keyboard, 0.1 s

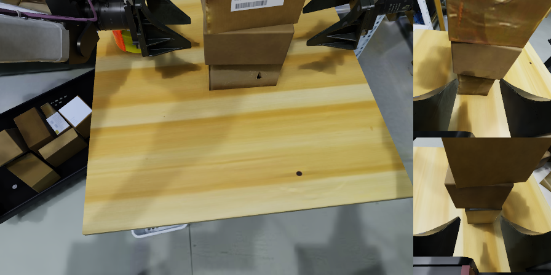R 177 376 410, -97 25 5, 2 -13 99, 69. L -51 389 415, 100 3 3, 4 -14 -99, 69. Camera 528, -2 90 44, 100 3 0

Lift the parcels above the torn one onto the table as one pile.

R> a2 f2 w1 L> x1
